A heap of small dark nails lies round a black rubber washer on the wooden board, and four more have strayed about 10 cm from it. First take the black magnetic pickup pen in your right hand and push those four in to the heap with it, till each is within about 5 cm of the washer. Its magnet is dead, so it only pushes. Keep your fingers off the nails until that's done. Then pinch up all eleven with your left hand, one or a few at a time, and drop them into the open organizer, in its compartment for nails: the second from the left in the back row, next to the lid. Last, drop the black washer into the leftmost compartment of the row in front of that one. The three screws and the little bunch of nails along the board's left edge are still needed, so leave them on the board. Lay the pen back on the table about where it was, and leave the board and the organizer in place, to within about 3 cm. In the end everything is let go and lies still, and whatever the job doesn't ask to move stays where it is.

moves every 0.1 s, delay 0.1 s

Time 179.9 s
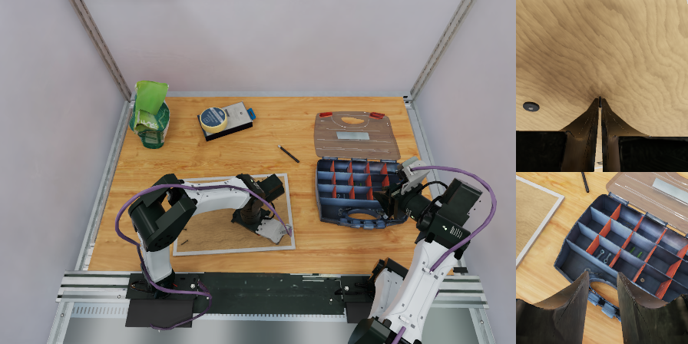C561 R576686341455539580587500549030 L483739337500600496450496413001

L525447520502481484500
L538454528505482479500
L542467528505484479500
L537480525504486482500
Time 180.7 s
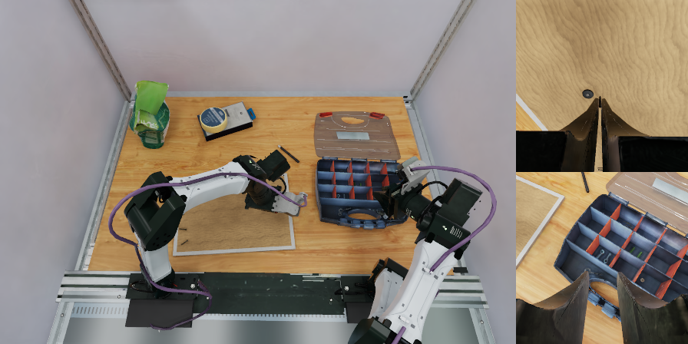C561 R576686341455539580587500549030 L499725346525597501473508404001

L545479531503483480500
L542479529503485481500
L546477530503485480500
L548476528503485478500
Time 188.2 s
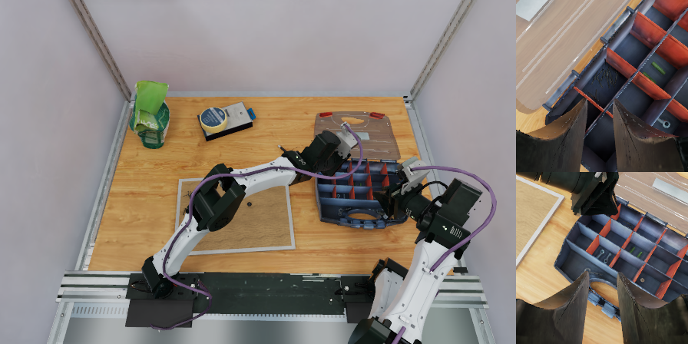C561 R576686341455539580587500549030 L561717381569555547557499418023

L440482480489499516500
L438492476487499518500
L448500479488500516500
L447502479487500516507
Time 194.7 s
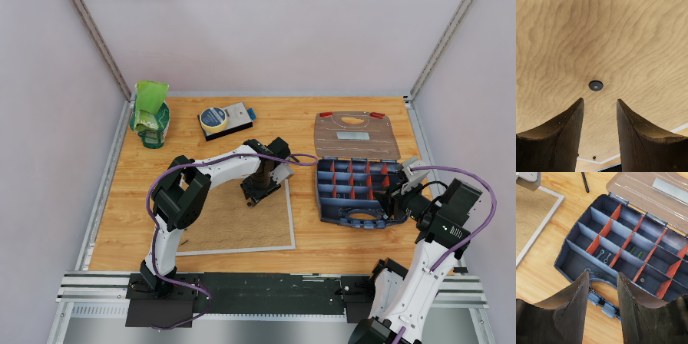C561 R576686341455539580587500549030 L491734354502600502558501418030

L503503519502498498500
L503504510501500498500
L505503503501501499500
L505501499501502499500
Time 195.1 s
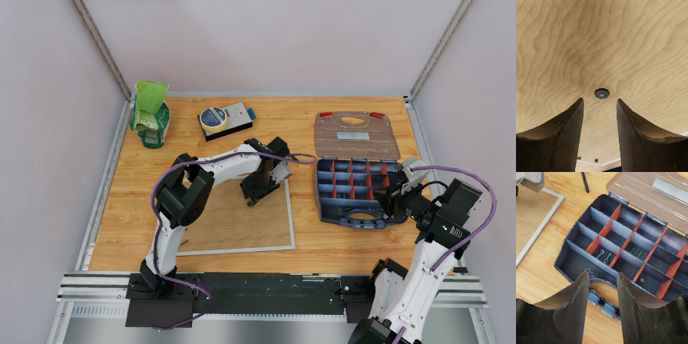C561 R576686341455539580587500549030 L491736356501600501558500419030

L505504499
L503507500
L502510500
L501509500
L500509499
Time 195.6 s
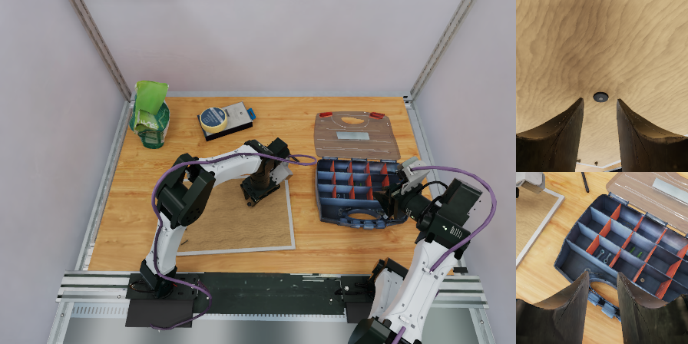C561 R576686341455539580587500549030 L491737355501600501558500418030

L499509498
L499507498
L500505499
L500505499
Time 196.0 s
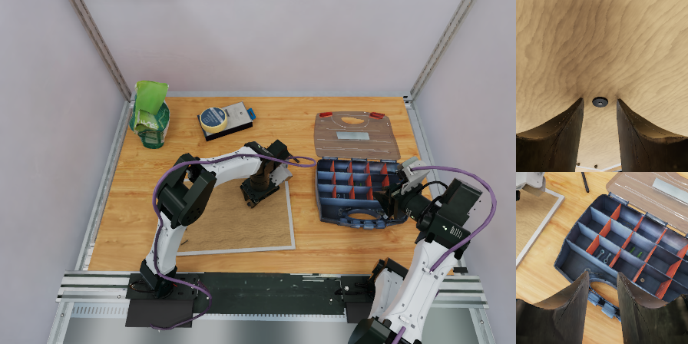C561 R576686341455539580587500549030 L491739355501600501558500418030

L500505499
L500505499
L500505499
L500505499
L500505499
L500505499
L500505499500500500495
L500505499500500500495
L500505499500500500492
L499505500501500500492
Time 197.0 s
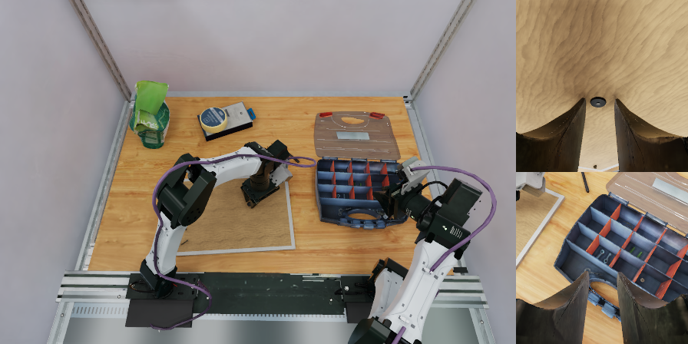C561 R576686341455539580587500549030 L491739355501600500558499418025

L498505501501500500492
L498505501501500500492
L498505502501500501492
L498505502501500501493
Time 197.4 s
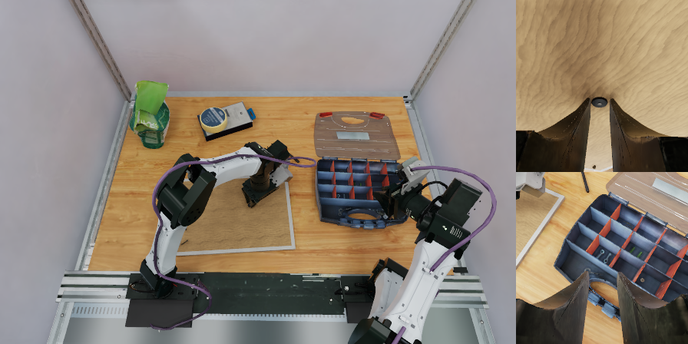C561 R576686341455539580587500549030 L491739354502600499558498418015

L498505502501500501494
L498505502501500501495
L498505502501500501495
L498505502501500501506
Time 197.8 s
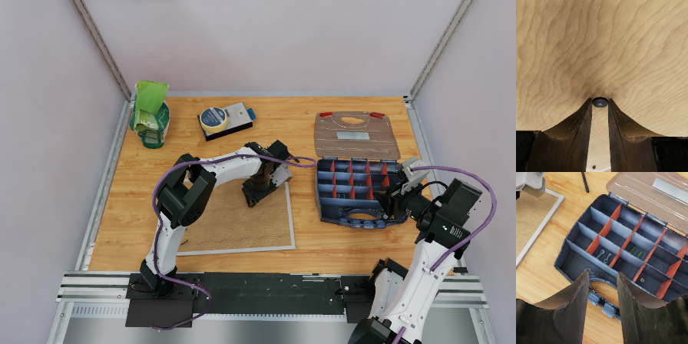C561 R576686341455539580587500549030 L491739354502600499558498418014

L498504502
L498504502
L498505501
L498504501
L498505501
L498505501
L498505501
L498485497501498500500
L498465494500496500500
L511453499504496495500
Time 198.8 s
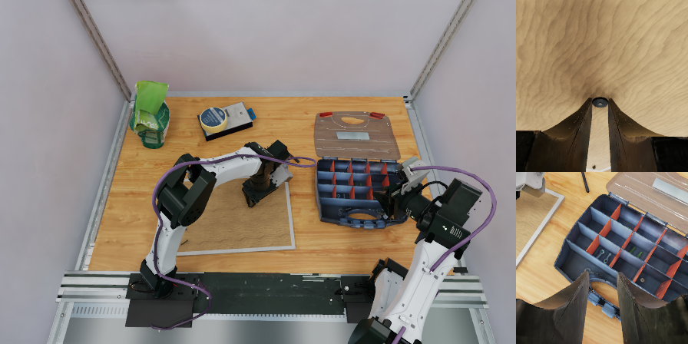C561 R576686341455539580587500549030 L491739354502600499558498418014

L527441507509496489500
L542441518514497483500
L549448523516498480500
L544460522514498481500
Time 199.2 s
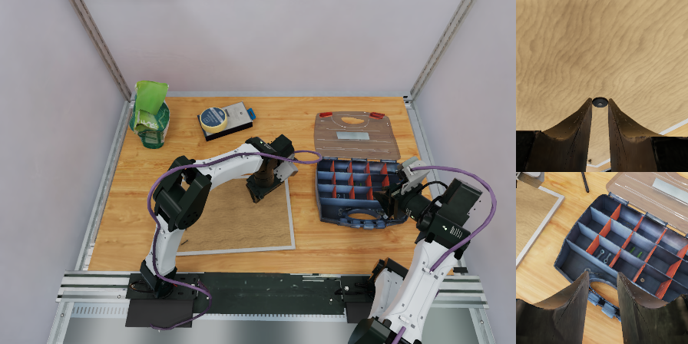C561 R576686341455539580587500549030 L497730355508600504558499419014

L547468520513497481500
L553469520513498480500
L559467521513498479500
L562465523514498478500
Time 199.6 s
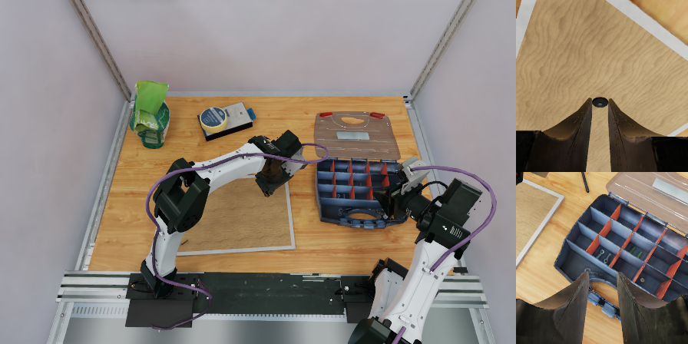C561 R576686341455539580587500549030 L507726359519597514558500419014

L560465524514497479500
L558468524514497480500
L557468524514497480500
L557466524515497479500
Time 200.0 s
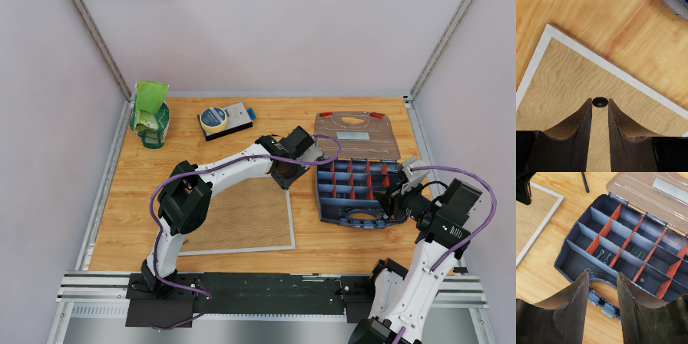C561 R576686341455539580587500549030 L521720363533591523558500418014

L558463525515497479500
L546466522513496482500
L547465523513496482500
L548464522513496481500
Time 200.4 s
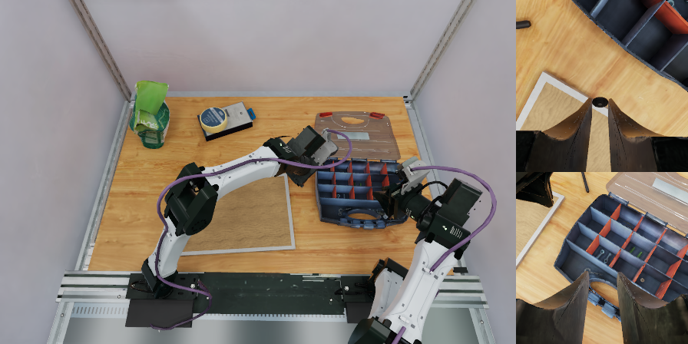C561 R576686341455539580587500549030 L534717366545584531557500418014

L553461524514497479500
L546463521512497481500
L543471519511497483500
L539477519510497485500
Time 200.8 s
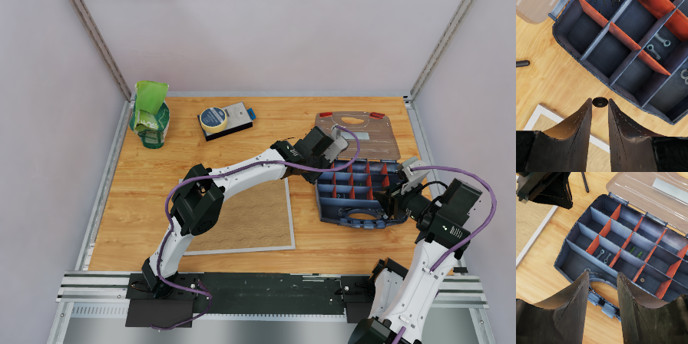C561 R576686341455539580587500549030 L544714369553576537557499418014

L536480518509497486500
L530485515508497488500
L524485513507497490500
L520484513506497490500
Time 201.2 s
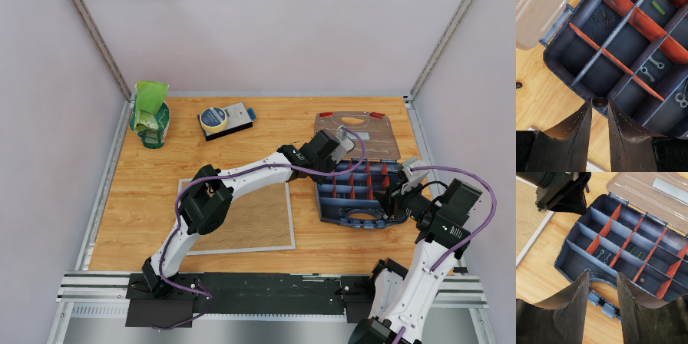C561 R576686341455539580587500549030 L551717371557572539557500418014

L518485512505497491500
L516486511505497492500
L515487510504497492500
L514485510504497493500
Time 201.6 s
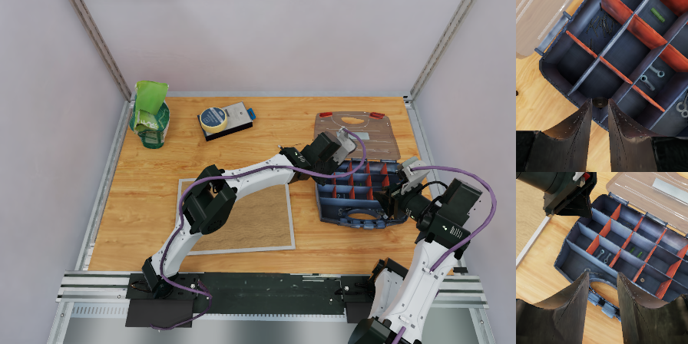C561 R576686341455539580587500549030 L553719372558571540557500418014

L513484507504500493500
L513484504504503494500
L513483503504503494500
L512482504504502494500
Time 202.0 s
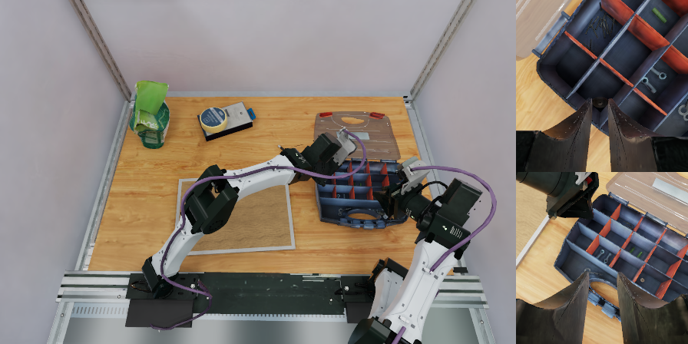C561 R576686341455539580587500549030 L553720372558571540557500418014

L512482504504502494500
L512483504504502494500
L512482504504502494500
L512482504504501494500
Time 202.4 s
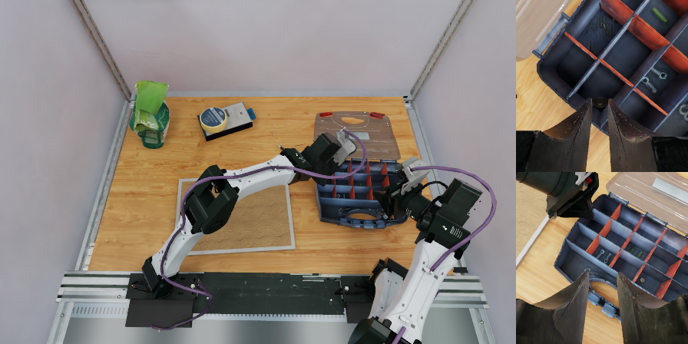C561 R576686341455539580587500549030 L553720372558571540557500418014

L512483503503501494500
L512483503503501494500
L512483504503501494500
L512482504503501494500
L512483504503501494500
L512482504503501494500
L512482504504501494500
L512481504504501493500
L512482504504501493500
L511482504503501494500
L511483504503501494500
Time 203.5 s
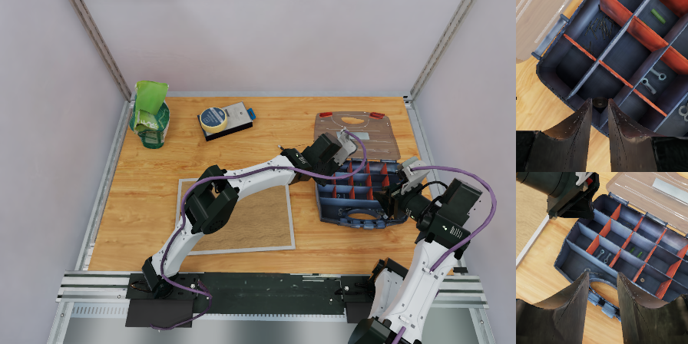C561 R576686341455539580587500549030 L554720372558570540556500417014

L510483503503501494500
L510483503503501494500
L510483503503501494500
L510483503503501494500
L510483503503501494500
L509484503503501495500
L507486502502501496500
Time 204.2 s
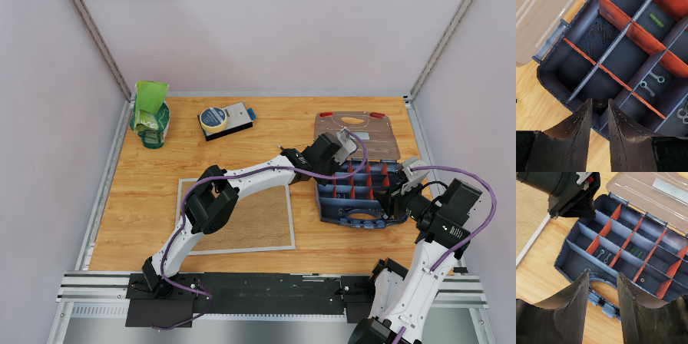C561 R576686341455539580587500549030 L554719373560569541556500417014

L505488502502500497500
L505488502502500497500
L504488502502500497500
L504489502
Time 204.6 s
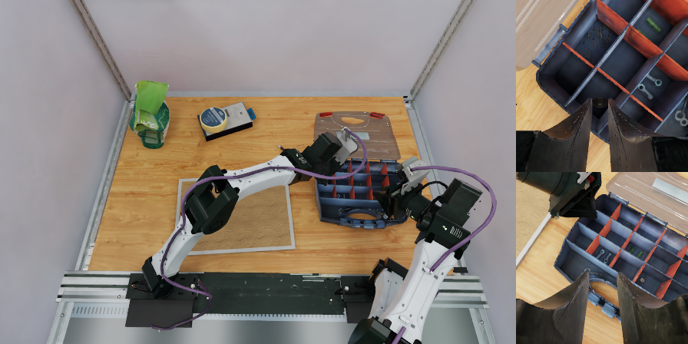C561 R576686341455539580587500549030 L555719373561568541556500417014

L503489502
L503490501
L502490501
L502490501501500498516
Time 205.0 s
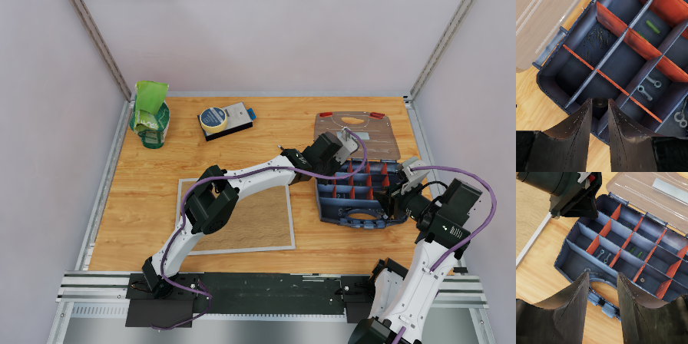C561 R576686341455539580587500549030 L556719373561568541556500417014

L502490501501500498516
L502490501501500499513
L502490501
L502490501
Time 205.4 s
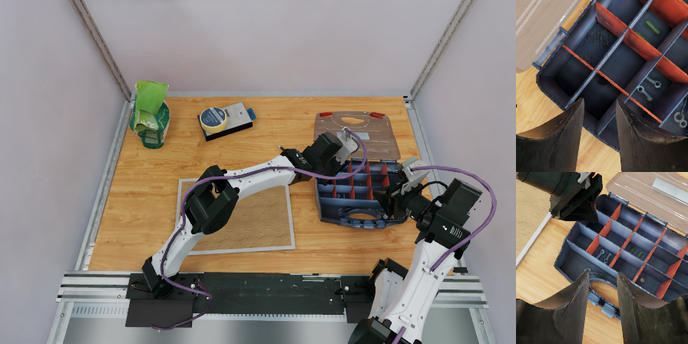C561 R576686341455539580587500549030 L556719373561568541556500417029

L502490501
L502490501
L500478500503500496500
L497467500504500494500
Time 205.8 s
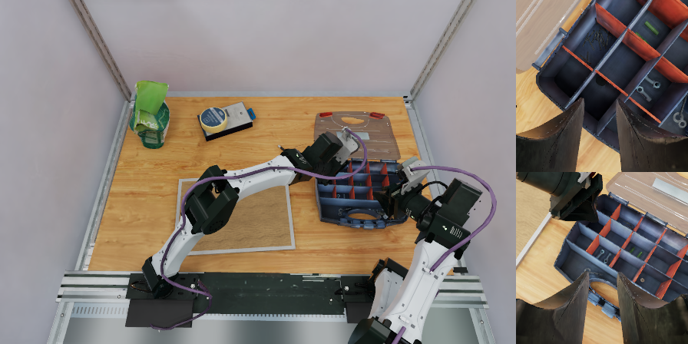C561 R576686341455539580587500549030 L556718373562567541556500417029

L490458496505500492500
L484449493507500490500
L479443491508499487500
L479441492510499485500
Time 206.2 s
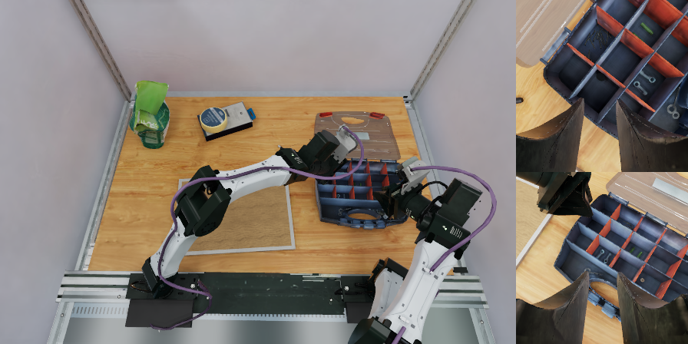C561 R576686341455539580587500549030 L553711371564564543556500417029

L478444493510499485500
L477447493510499486500
L486466496507499490500
L493482498504500494500
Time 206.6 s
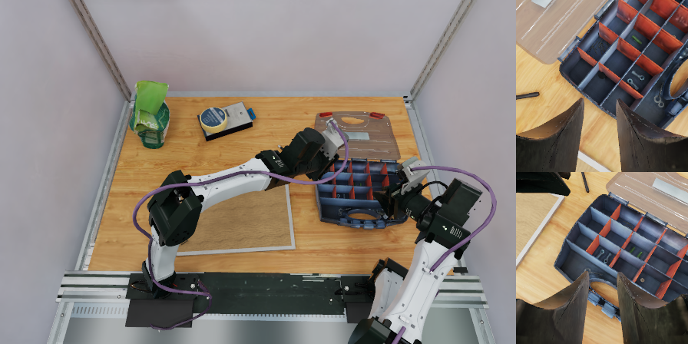C561 R576686341455539580587500549030 L547696367571552547556500417029

L500498500502500497500
L500510499
L500514498499501501500
L499515499
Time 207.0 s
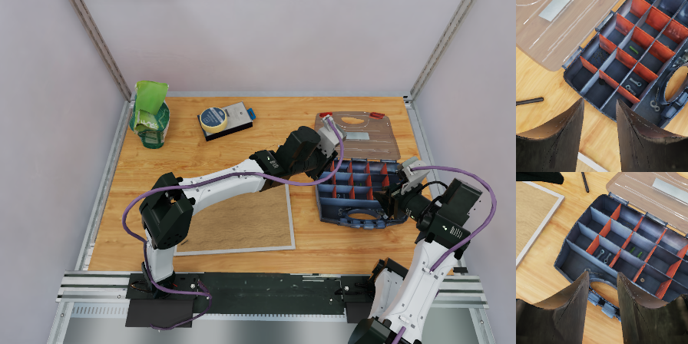C561 R576686341455539580587500549030 L547692367573548549556500417029

L499515499
L499514499
L499515499
L499515499
L499515499
L499515499
L498515499
L498513499
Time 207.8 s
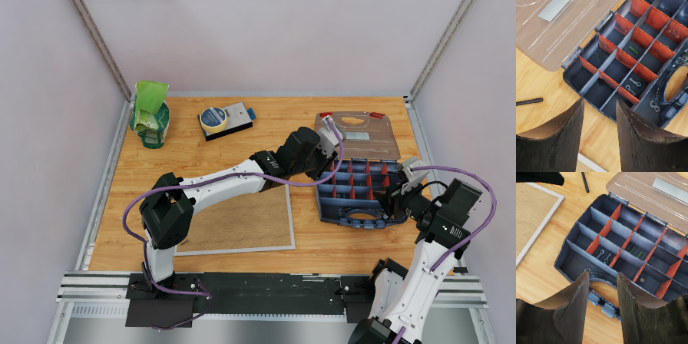C561 R576686341455539580587500549030 L547692367573548549555500417029

L500509500
L500505501
L500504501
L500505501
L500505501
L500505501
L500505501
L500505501
L500505500
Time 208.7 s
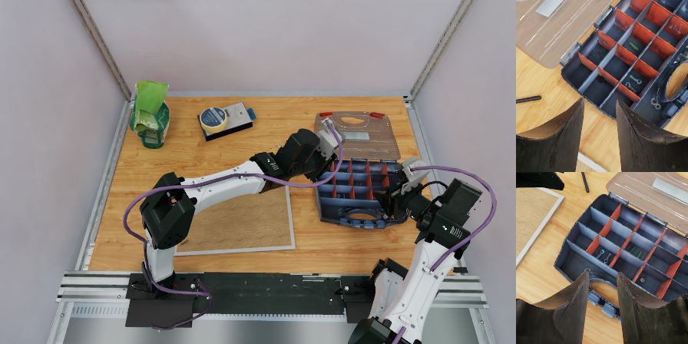C561 R576686341455539580587500549030 L546694366573548548555500417029

L499504501
L499503501
L499503501
L499503501
L499503500
L499503500
L499503500
L500502501
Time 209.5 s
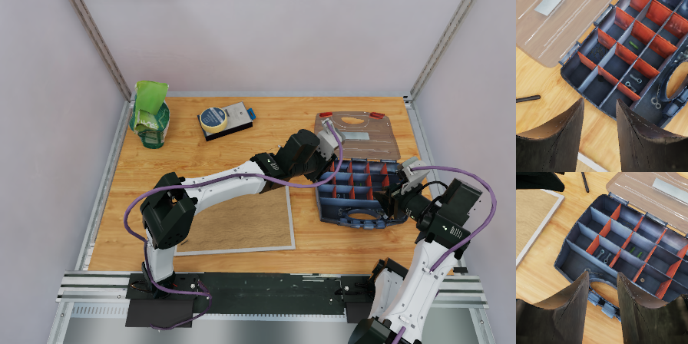C561 R576686341455539580587500549030 L546695366573549548555499417029

hold
hold
hold
hold
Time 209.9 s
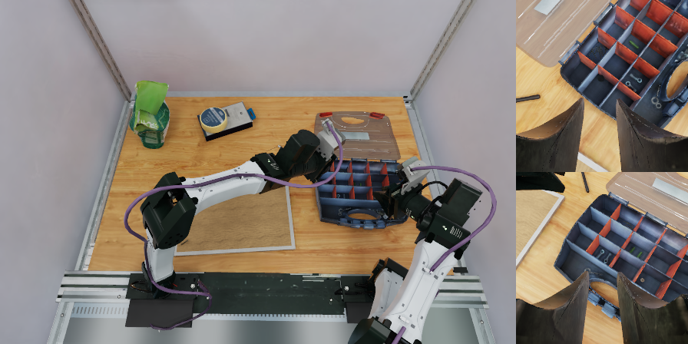C561 R576686341455539580587500549030 L546695366573549548555499417029

hold
hold
hold
hold
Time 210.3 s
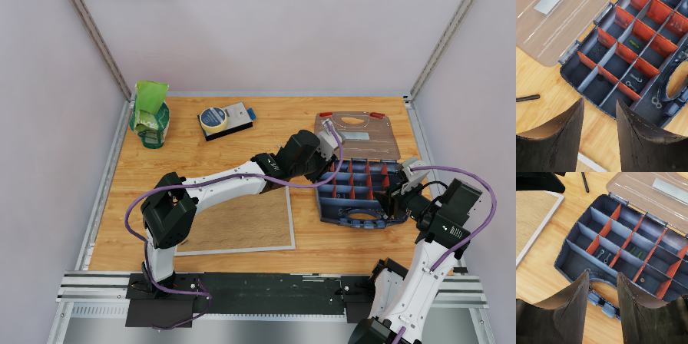C561 R576686341455539580587500549030 L546695366573549548555499417029

hold
hold
hold
hold
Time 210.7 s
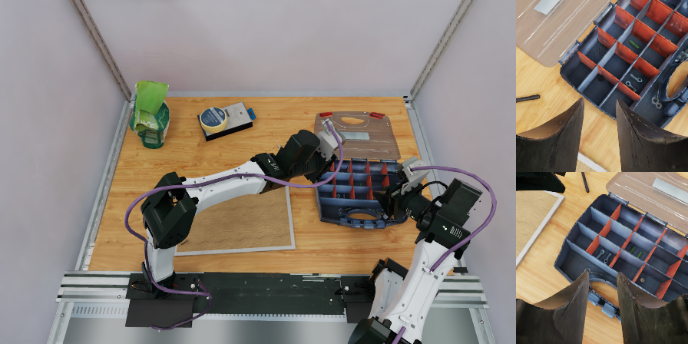C561 R576686341455539580587500549030 L546695366573549548555499417029

done
